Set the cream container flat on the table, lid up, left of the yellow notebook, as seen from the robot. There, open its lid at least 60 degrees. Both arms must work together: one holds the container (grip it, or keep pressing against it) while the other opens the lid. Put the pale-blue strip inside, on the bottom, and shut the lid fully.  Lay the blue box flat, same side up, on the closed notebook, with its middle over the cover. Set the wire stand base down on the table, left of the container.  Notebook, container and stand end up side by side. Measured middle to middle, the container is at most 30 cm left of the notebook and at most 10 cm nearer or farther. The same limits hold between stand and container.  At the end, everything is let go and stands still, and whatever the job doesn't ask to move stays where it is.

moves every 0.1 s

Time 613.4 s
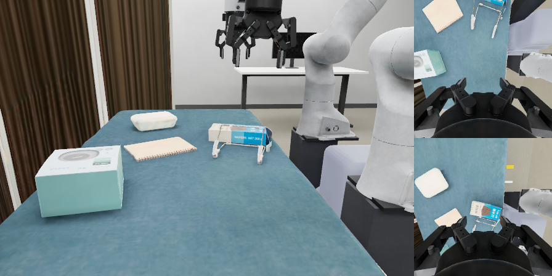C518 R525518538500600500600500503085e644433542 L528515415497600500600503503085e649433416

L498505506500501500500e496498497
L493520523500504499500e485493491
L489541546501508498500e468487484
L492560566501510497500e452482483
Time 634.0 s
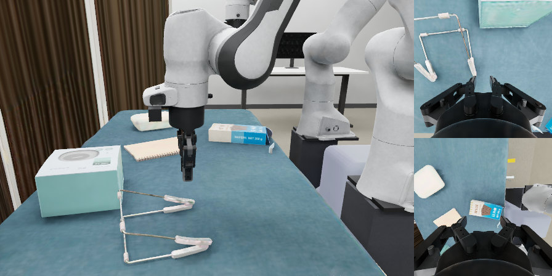C518 R526526539499600494600501499085e643433542 L490572406497600507486492599037e578433412

R500517501496502500500 L512500533502517504507
R500516501496502500500 L511499533503517504508
R500516501496502501500 L512499533503518504500
R501516501496502501500 L513499533502518503506
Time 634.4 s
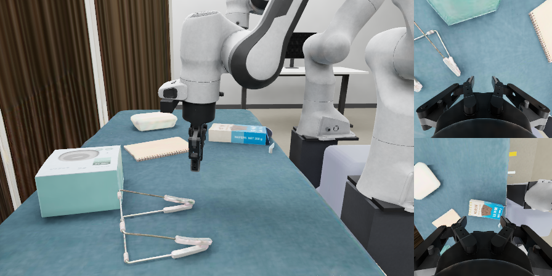C518 R527532539499599489600501496085e641432543 L495572419495599511513489599046e583431414

R501517501496502501500 L511499534502517503500
R500517501496501501500 L512499534503517503507
R500516501496501501500 L512499534503518504500
R500516500496502500500 L512499533503518504505
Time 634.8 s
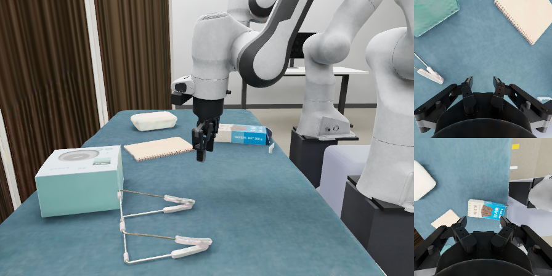C518 R527539540498599484600501494085e639431544 L500571434494599516539487591053e586430418

R500516500496502500500 L512499533503517504500
R500517500496502501500 L512499533503517503506
R501517500496502501500 L512499533502518504500
R501517500496502501500 L511499534502518504506
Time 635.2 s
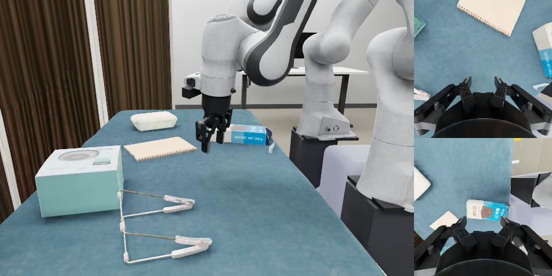C518 R528546540497598479600501490085e635430545 L505571448495598521562487577060e588429421

R500516500496502500500 L511499534502517504500
R499516500496502501500 L512499533503517503505
R500516500496502501500 L512498533503517503500
R500516500496502501500 L512499533503518503505
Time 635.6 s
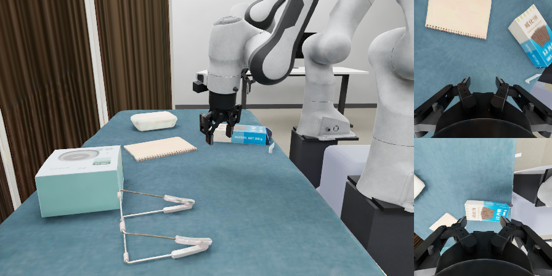C518 R528552540495596474599501487085e631428547 L510571462496597525581488558066e590429423

R501516500496502500500 L512499533502518503500
R500516500496502501500 L511499534502517503506
R500517500496502501500 L511499535503517503500
R500517500496502501500 L510500535503518503507
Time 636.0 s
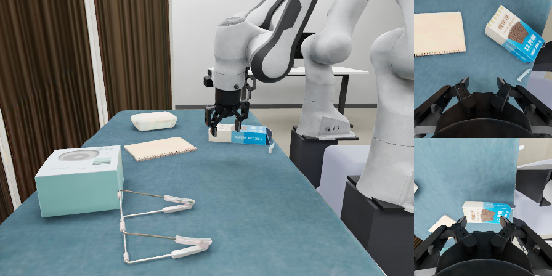C518 R529559541494595469599501484085e625427549 L516570476499596528594491534072e590429426

R500517501496501500500 L511500534503518503500
R500515501496502501500 L510500534503517503506
R500515501496502501500 L511499534503517503500
R500513500496502501500 L510500533503517503506
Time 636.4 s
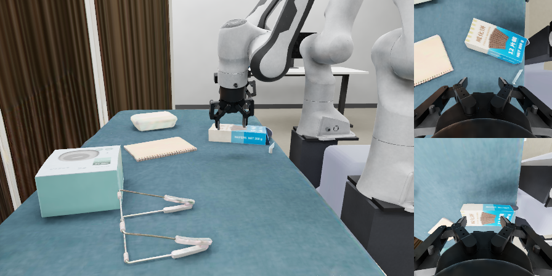C518 R529565541493593464598500481085e618426550 L521570489503595531600495508079e589430428

R500512500497501500500 L508500529502515503500
R499507500 L505500521502510502500
R499505500 L504500516501508502500
R499503500499501501500 L504500514501508501500
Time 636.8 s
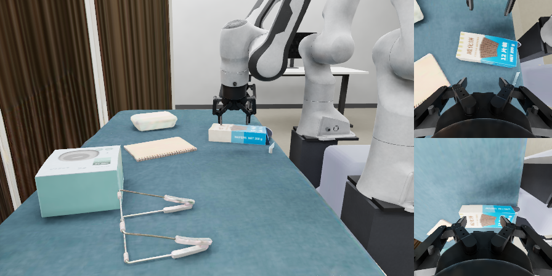C518 R529567541492592462598500481085e613426551 L524569498505594532600498492081e587431430

R500504500 L504501515501507501500
R500503500e493499495 L502501512501505501500
R500503500e493499494 L501501509501504501500
R499502501 L501500507501503501500
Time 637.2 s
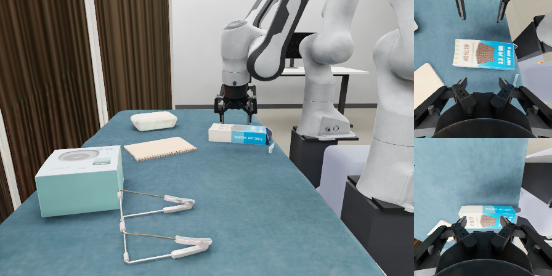C518 R529569541492592461598501480085e612426550 L525569502506594533599499485081e586431431

R499502501 L501500507501503500500
R500501500499500500500 L501501507501504500500
R500502500 L501501509501504501500
L500500507
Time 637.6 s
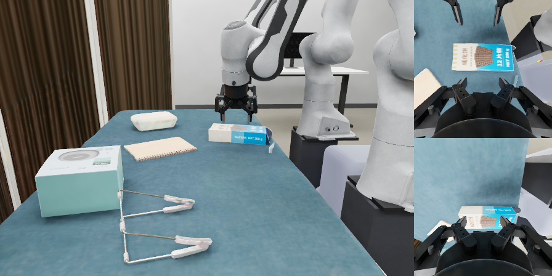C518 R529569541492592461598500480085e611426550 L526569504507594533598500480081e585432431

L500500504
hold
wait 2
R500505500498500500500 L499505501
R501509499497500500500 L499509501
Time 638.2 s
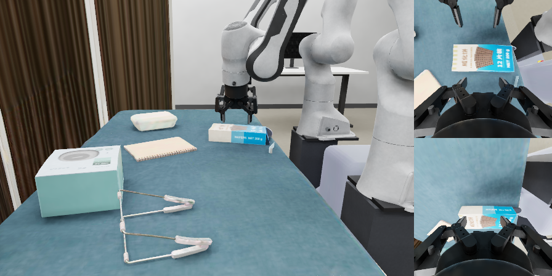C518 R530570541492591459598500480085e608426549 L526570505507594534598500480081e584432431

R503518499494500501500 L499518501
R504524498493500502500 L499523501
R504528499491500502500 L499527502
R503528499491500502500 L499527502
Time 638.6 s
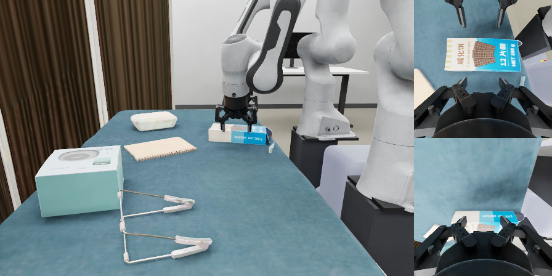C518 R532580540490586450598500480085e593427547 L526580505507594534598500481081e575437433

R500524497491500502500 L499524504
R502523496493500502500 L499522504
R500513491496500501500 L499513509
R498506489498500501500 L500506512
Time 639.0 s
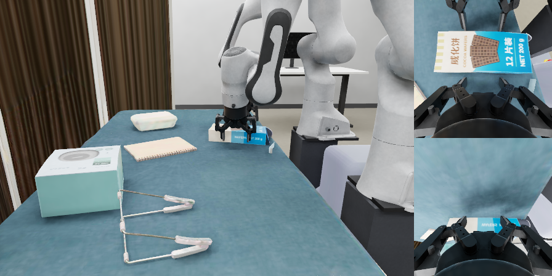C518 R532588538489582443598500480085e578431542 L526587507507594534598500480081e568442435

R497500487 L501500513
R498500489 L502500510
R499498493 L501499505
R500495493 L501497505
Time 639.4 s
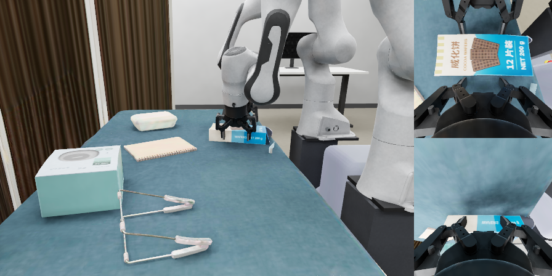C518 R531588536488582444598500480085e580431542 L527587510507594533598500480081e569441436

R500485493 L501486505
R500476493 L501476506
R501475494 L502475506
R502481494 L503481506
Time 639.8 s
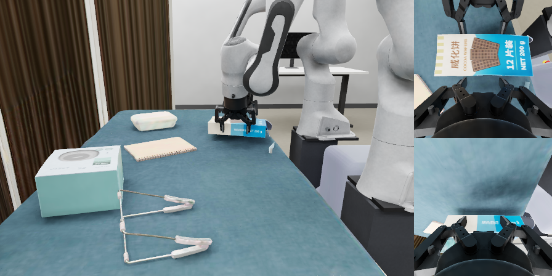C518 R531580536488582444598501480085e589428545 L526580510506594533598500480081e574438435

R502492494 L504493506
R501496493 L502496505
R501499494 L502498505
R501499494 L502498506
R500498494 L502497506
R501498494 L502497506
R501498494 L502497506
R501498494 L502497506
R501498494 L502497506
R501498494 L502497506
R501498494 L502497506
R501498494 L502497506
R501498494 L502497506
R496497492498499500500 L498496504501499499500
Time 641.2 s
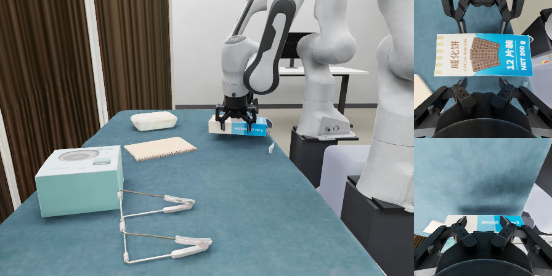C518 R531579536488582444598501480085e591427546 L526579509507594533598500480081e575437434

R492496491498498500500 L495495503501498499500
R480495486498495499500 L485494499501495500500
R473496484499493499500 L480494497500494500500
R469498482499492498500 L476495494500493500500
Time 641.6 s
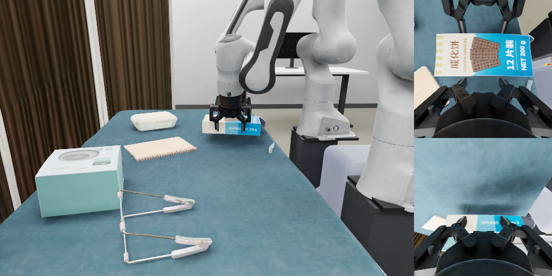C518 R522578533492582443599501487085e586429543 L520578506504594533599500488081e574437433

R470499482499493499500 L476497495500493500500
R471500483499493499500 L476499496500493500500
R470500483500493499500 L475500496499493500500
R470500483500492498500 L475499496499493500500
